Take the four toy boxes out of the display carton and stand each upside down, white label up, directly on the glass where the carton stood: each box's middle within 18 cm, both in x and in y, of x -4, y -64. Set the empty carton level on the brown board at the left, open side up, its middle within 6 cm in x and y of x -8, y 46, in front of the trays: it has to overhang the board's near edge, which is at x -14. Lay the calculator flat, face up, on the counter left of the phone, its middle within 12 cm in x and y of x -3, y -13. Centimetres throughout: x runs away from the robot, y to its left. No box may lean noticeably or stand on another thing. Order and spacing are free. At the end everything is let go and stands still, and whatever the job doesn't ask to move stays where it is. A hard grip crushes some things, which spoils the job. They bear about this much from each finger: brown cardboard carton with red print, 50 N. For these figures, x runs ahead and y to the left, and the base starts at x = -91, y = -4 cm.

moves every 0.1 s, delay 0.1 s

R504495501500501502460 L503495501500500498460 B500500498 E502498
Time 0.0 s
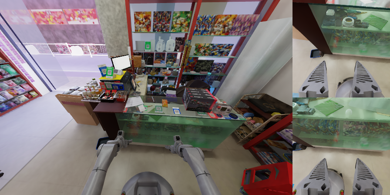C535 R562711348500588547600499502119e550604231 L447704355500584555600499501118e435604234 E500536

R508490501501502503460 L506490502500499496460
R511488501501502504460 L507487503500499494460
R510490500500502504460 L508487504500499494460
R511490500500503504460 L507487504500499495460
R510488501501503504460 L509486505501499494460
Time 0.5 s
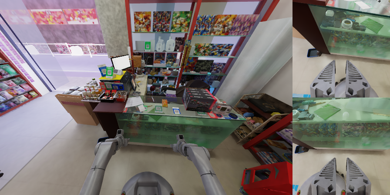C536 R566708342497587548600505498035e551605225 L449701350506584555600492502036e435605228 E500536

R510488501501502504473 L509486505501499494472
R506493499500501503492 L506491503500499496490
R507493499500501503500 L506491503500499496500
R508491500500502504500 L507488504500499495500
R511489500500503504500 L508486504501499494500
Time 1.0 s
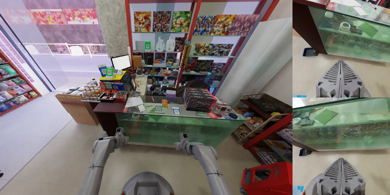C536 R570703343493586550599511495000e553605225 L452697351511583555599485503000e435605228 E500536

R510488501501502504500 L509486504501499494500
R510487502501502504500 L508487503500499494500
R511488501501502504500 L509487503500499494500
R510489501500502504500 L509486505500499494500
R507493501 L506491504500499496500
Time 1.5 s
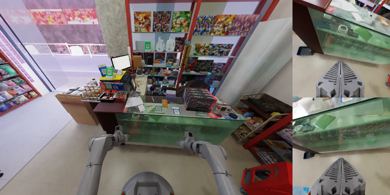C536 R575698344488585551598519491000e556606226 L456691353518581556597475505000e436605229 E500536

R506491502501502503500 L506490504501499496500
R508488502501502504500 L508488504501499495500
R510488502501502504500 L509486503500499495500
R510488502501502504500 L509486504500499494500
R510487503501503504500 L509485505501499494500e496500503
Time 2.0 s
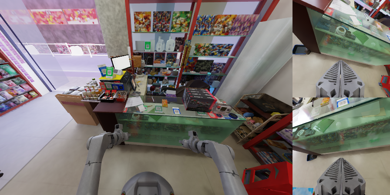C536 R579693344485584553596525488000e559606227 L459686354524579556594467507000e437606230 E500536

R509487503501503504500 L508486504501499494500e495500502
R508487503501502505500e511500503 L504488503500500495500
R505491502500501503500e511500502 L503492502
R510492500500502502500 L506489503500499497500
R510490501501502503500 L508487503500499495500
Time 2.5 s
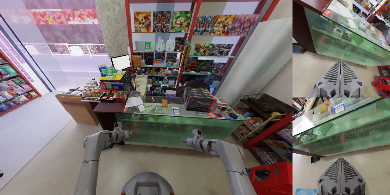C536 R582688345481582554594531485000e562606229 L462681355529577556592460507000e437606231 E500536

R510487502501502504500 L510486503501499494500
R509486502501502505500 L510486503501499494500
R510486502501502505500 L510486502500499494500e498500500
R510487502501502504500 L510485502500499494500e496500501
R509487502501503504500 L505487502500499496500
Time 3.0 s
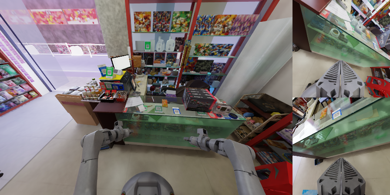C536 R587683345478580556591538482000e566606230 L467675356535574557587451509000e438606231 E500536

R505491501500502503500 L504491501
R504491501500501503500e511499499 L507490501501500496500
R506488501501502504500e514498498 L509488501501499495500
R514490497500503503500 L510487500500499494500
R511491496500503504500 L512487500500499494500e497500499
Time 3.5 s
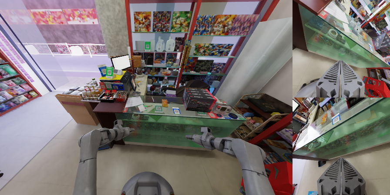C536 R590677346475577558587544479000e570605232 L470671356539571558583446510000e439606231 E500536

R508488498501502505500 L511486501501499495500e494499498
R507487500501502505500 L506490500500499496500
R508487500501502504500 L508489499500499495500
R505491501500502503500e512497498 L507490500500499496500
R508493498500502502500 L507490500500499496500e495499498
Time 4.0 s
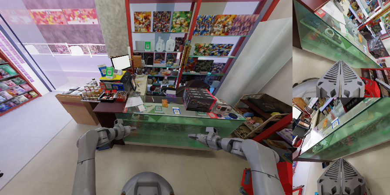C536 R593671346471574560582552476000e573605232 L475665356545568559578438511000e439606231 E500536

R511492495500502503500 L508490499500500496500e494499497
R509490496500502504500 L507492498500499496500
R510491495500503503500 L508491497500499495500
R510491495500503503500 L511489496500499495500
R508490495500502504500e515495493 L510489497500499495500
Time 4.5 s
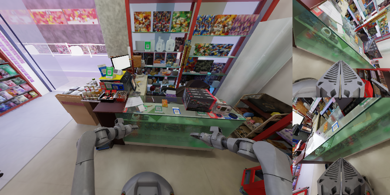C536 R597666345469572563578557474000e579603231 L480660356549564559573432512000e439606230 E500536

R510491495500502504500 L511489497500499495500e496499494
R511494496500502502500 L507493497500499497500e492499495
R507492497500502503500 L506495496499499497500
R506490495500502504500e512495492 L508493496499499496500
R508491494500503503500e512494491 L511489496500500495500e495499494
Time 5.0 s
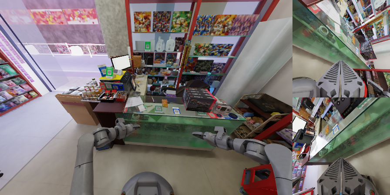C536 R599661344465568564573563472000e584602229 L484655355552560560568428514000e439606228 E500536

R511491495500503503500 L512488497501500495500e490498492
R510490495500503504500 L508493496500499496500
R507489495500502504500 L509492496499499496500
R506489496500502504500e512494490 L511489497500499495500e494498492
R506493495500502502500e512493487 L509491497500499496500e485497492
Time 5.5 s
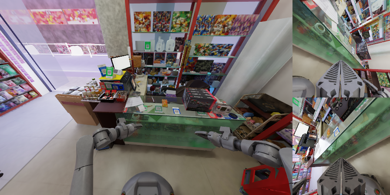C536 R602655343463565567566568470000e588600227 L490649354557555561561422514000e439605225 E500536

R509495494500502502500 L504497496500499498500
R506492494500502503500 L507495495500499497500
R506489494501503504500 L511490495500499496500
R504489494501503504500e513490482 L512489496500499495500e488497491
R504490493500502505500e517487478 L512489496500499495500e482496491
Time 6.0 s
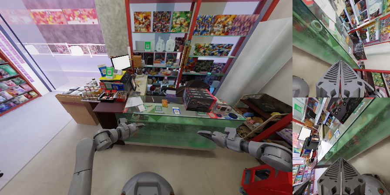C536 R604650341462561569561573469000e591598223 L495645352560551562555418514000e437605222 E500536

R510494491499503503500 L505495495499498497500
R508492493500503503500 L508492495500499496500
R506493496500502503500e512489485 L508492496500500497500e493497494
R504493495500502503500e515485481 L510491496500499496500e491497494
R507493492500502503500 L508493496500499497500
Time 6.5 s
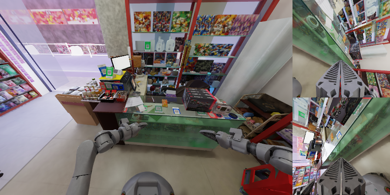C536 R606645339460558571554577467000e597593216 L500641350562547562549414515000e433604219 E500536

R505491492500502504500 L510491495500499496500
R505488493500503504500e511486483 L511489495500499495500
R504489492500502504500e513483480 L512488495500499495500
R506492491500502503500 L512488495501499495500
R505491492500503503500 L512489496501499495500
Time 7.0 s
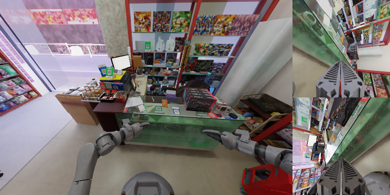C536 R608640336459554573547581466000e602587209 L505637348565543563543411516000e434603216 E500536

R505492495500503503500e508488487 L508493497500499497500e500499495
R504493495500502503500e510485486 L508493497500499497500
R505492493500502503500 L509491496500499496500
R505490493500502504500 L511490495500499495500
R506489494501503504500 L512488495500499495500
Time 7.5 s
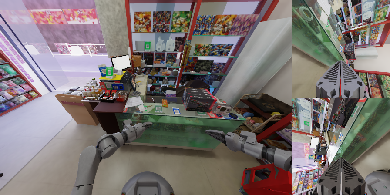C536 R610635333459551575541584465000e604582203 L510633346566539564538409516000e436603213 E500536

R505490492501502504500e505489488 L512488495500499495500
R503490492500502504500e506487487 L512488495500499495500
R506490493500503504500 L511488496500499495500
R505493494500502503500 L508491497500499496500
R505492494500502503500 L509491497501499496500e498498495
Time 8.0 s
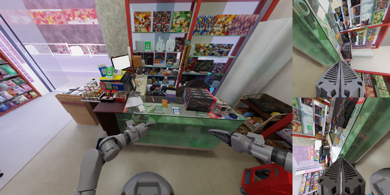C536 R611629330458547578533588465000e606579199 L515628344568534565531406517000e439602210 E500536

R504489494501502504500 L510490496501499496500e497498494
R504490493500503504500e503489488 L509491495500499496500
R504489492500503504500e503487487 L510490495500499496500
R505489493500502503500 L511488496500499495500
R505489493501502504500 L511489496500499496500
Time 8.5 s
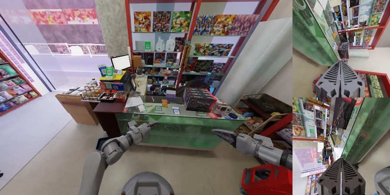C536 R613624328458544580525590464000e606575195 L520624342569529566524404517000e440601208 E500536

R504488493501503504500 L511490496500499496500e498498495
R503491494501502503500 L507493497500499497500e494498496
R502497497e503493495 L501497498
R502499499e504494497 L500498499
R501501499 L501498499
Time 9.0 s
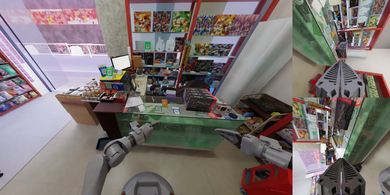C536 R614620326458540582520592465000e606573193 L524621341570526567520403517000e440600206 E500536

L501498499
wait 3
B504498500
B509496500
B513494500
B517492500
B519491500
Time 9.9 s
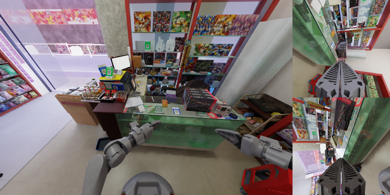C536 R615620326458540581520591465000e607572193 L524621341570526567519403517000e440600206 E500536

B520490500
B520490500
B521490500
B520490500
B520490500
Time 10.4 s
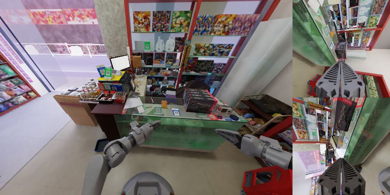C536 R615624330458540581520591465000e608576196 L525624344569526567519403517000e442604208 E500536

B520490500
B520490500
B521490500
B521490500
B521490500
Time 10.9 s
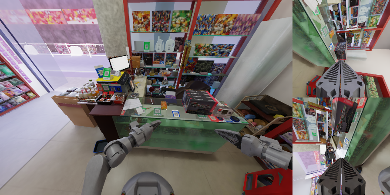C536 R616627327459540582520591465000e608579194 L526627342570526566519403517000e441607208 E500536

B520490500
B520490500
B520490500
B520490500
B520490500
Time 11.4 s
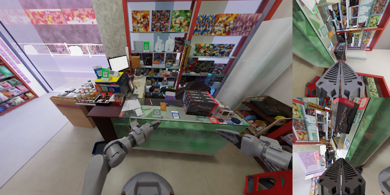C536 R619625328458540581520591465000e611577195 L529625343570526567519403517000e445605208 E500536

B520490500
B520490500
B520490500
B520490500
B520490500
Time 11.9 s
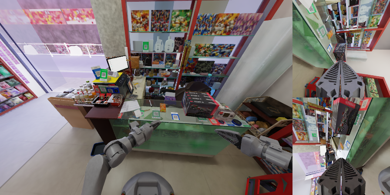C536 R617625330458540581520591465000e611577197 L527625345569526567519403517000e444605209 E500536

B521490500
B521490500
B521490500
B520490500
B520490500
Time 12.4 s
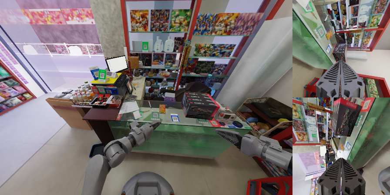C536 R617624331458540581520591465000e609576198 L526624346570526567519403517000e442604211 E500536

B520490500
B520491500
B520491500
B520490500
B520490500
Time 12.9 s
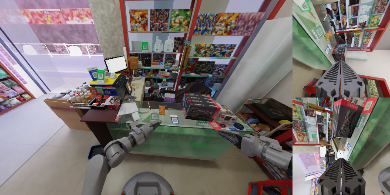C536 R618623329457540581521591465000e612575196 L527623343569526568519403517000e445603207 E500536

B520490500
B521490500
B521490500
B521490500
B520490500
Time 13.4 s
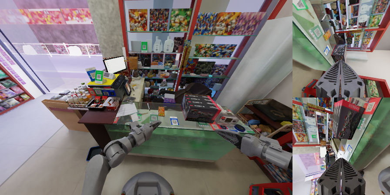C536 R617623329458540581521591465000e611575195 L527623343569526567519403517000e444603207 E500536

B520490500
B520490500
B518488499
B516486499
B514483500
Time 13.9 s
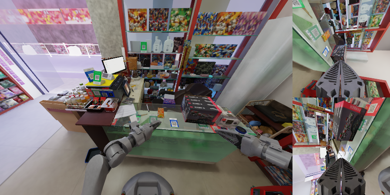C536 R618623331458540581521591465000e612575198 L528623345569526568519403517000e445603209 E500536

B513482500
B512481500
B512481500
B512481500
B512481499
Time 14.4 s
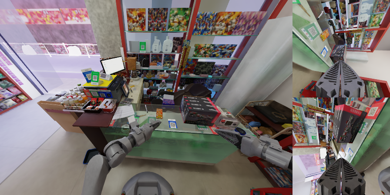C536 R621622330458540581520591465000e614574196 L531622344569526567519403517000e448602208 E500536

B512481500
B512481500
B512481500
B512481500
B512481500
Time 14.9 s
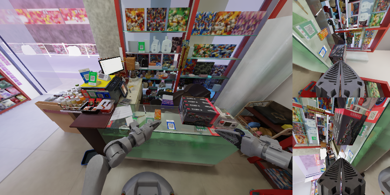C536 R617624328458540581520591465000e609577194 L526625343570526567519403517000e442605208 E500536

B512481499
B512480499
B512480500
B512480500
B511481500
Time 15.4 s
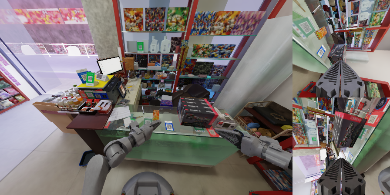C534 R617620329459540582520591465000e608572195 L526620344570526567519403517000e442600209 E500536

B511481500
B511481500
B512481500
B512481500
B512481500
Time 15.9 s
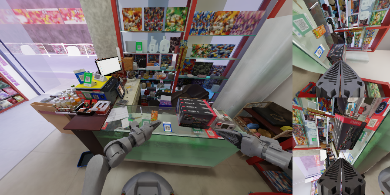C536 R617629331458540581520591465000e610581198 L527629345569526567519403517000e444609210 E500536

B512481499
B512481500
B512481500
B512481499
B512481500
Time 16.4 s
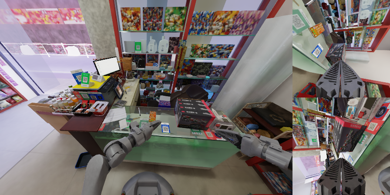C535 R618623332458540581521591465000e612575198 L528623346569526568519403517000e445603210 E500536

B512480500
B512480499
B512480500
B512481500
B512481500
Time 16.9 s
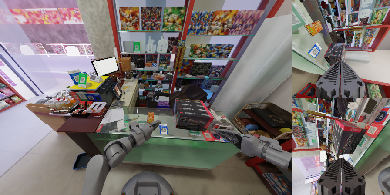C536 R617624327458540581520591465000e610576194 L526624342569526567519403517000e443604206 E500536

B511481500
B511481500
B511481500
B512481499
B512481500
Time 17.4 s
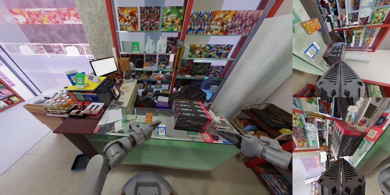C536 R617624328458540581520591465000e609576195 L527624343570526567519403517000e443604208 E500536

B512481500
B512481500
B512481500
B512481499
B512480499
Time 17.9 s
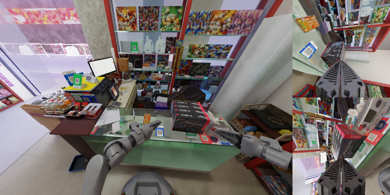C536 R619622333458540581521591465000e613574199 L529622347569526568519403517000e446602211 E500536

B512480500
B512480500
B512481500
B512481500
B512481500
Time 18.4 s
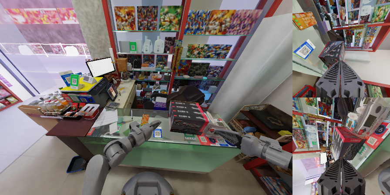C536 R617624333458540581520591465000e610576199 L527624347570526567519403517000e444604212 E500536

B512481500
B512481500
B512481500
B511481500
B511481499
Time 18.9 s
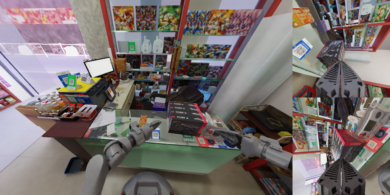C536 R616621327458540581520591465000e608573194 L525621342570526567519403517000e441601207 E500536

B511481499
B512481500
B512481500
B512481500
B512480500
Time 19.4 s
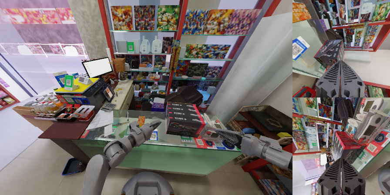C535 R618622334457540581521591465000e613574201 L527622347568526568519403517000e446602211 E500536

B512480500
B512480500
B512481500
B512481500
B512481499
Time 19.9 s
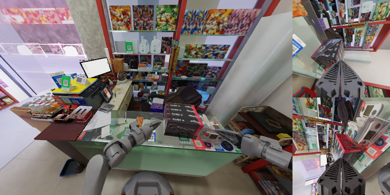C536 R618622332457540581521591465000e612574198 L528622345569526568519403517000e446602209 E500536

B509485499
B507489500
B504493500
hold
hold
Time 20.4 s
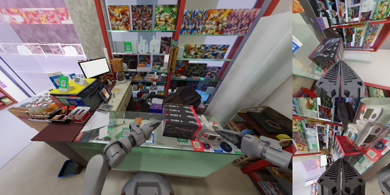C535 R618625332459540582520591465000e609577198 L527625347570526567519403517000e443605212 E500536

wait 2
B506497501
B510496501
B514494502
B513494501
B510495501
B506496501
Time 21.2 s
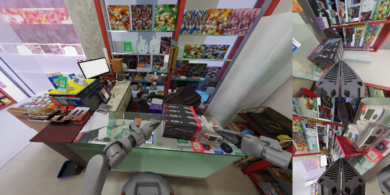C535 R618625332459540582520591465000e609577198 L527625347570526567519403517000e443605212 E500536

hold
hold
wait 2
R500504504 L501504503
R500509508499500500500 L503508507
R501509512 L503511509
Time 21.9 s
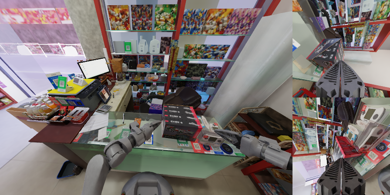C536 R618624331457541581520591465000e612575198 L528624345569525567519403517000e445603210 E500536

R501509512 L503511510
R501509512499500499500 L504511510
R501508513 L504510510499500501500
R500508513 L503510510
R501506509 L502506507e495502507
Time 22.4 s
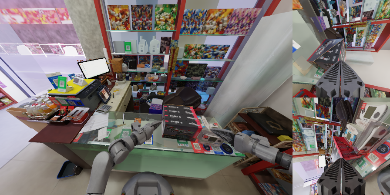C536 R618630336457543580521590463000e613577202 L530629349569527567519404518000e445605214 E500536

R501505509500500499500 L503507507e495502507
R501507511 L503509508
R501509512 L503511510
R501509513499500500500 L503510510500499501500
R501508513 L504510510
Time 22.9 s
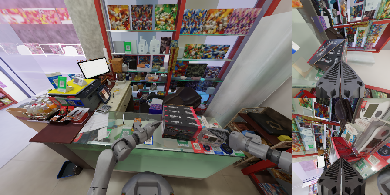C536 R617634341457544579522590462000e614579207 L532634353569527567520404519000e444606218 E500536

R502507513 L504510510
R501508513500500499500 L503510510
R501505510 L502506507
R501504509 L503505506
R500506509500500499500 L505507507
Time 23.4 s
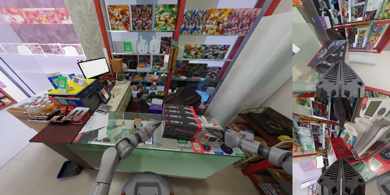C536 R617639345457545578522589461000e615581212 L533639356569527567520404519000e445607222 E500536

R499506510 L505507507499500501500
R499505510 L504505506
R500504509499500500500 L504504506
R500503508 L504505505
R500503508 L504504505
